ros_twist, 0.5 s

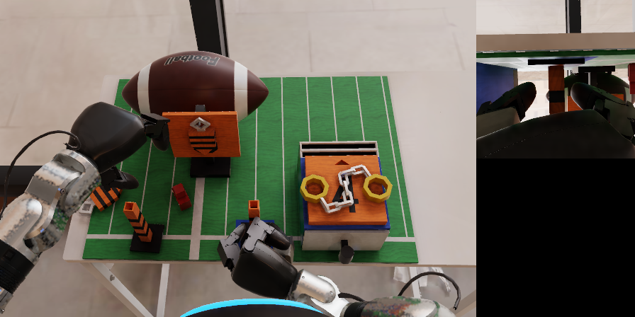R 305 -2 38, 93 -1 -36, 2 100 3, 38, tips -14 60 129, -15 107 127, -48 44 59. L 352 145 184, 13 -22 -97, 74 -62 24, 51, tips 12 56 125, 13 117 133, 47 44 55. Camera 3 -6 757, 52 3 -85, -3 -100 -5

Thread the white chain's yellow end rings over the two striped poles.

right_twist: {linear: {x: -0.077, y: -0.023, z: 0.054}, angular: {x: 0.14, y: 0.15, z: -0.08}}
right_gripper: {position: 0.045}
right_thumb: {thumb_x: 0.000, thumb_y: 0.000, thumb_z: 0.000}
right_index: {index_x: 0.000, index_y: 0.000, index_z: 0.000}
right_middle: {middle_x: 0.000, middle_y: 0.000, middle_z: 0.000}
left_twist: {linear: {x: 0.000, y: 0.000, z: 0.000}, angular: {x: 0.00, y: 0.00, z: 0.00}}
left_gripper: {position: 0.058}
left_thumb: {thumb_x: 0.000, thumb_y: 0.000, thumb_z: 0.000}
left_index: {index_x: 0.000, index_y: 0.000, index_z: 0.000}
left_middle: {middle_x: 0.000, middle_y: 0.000, middle_z: 0.000}
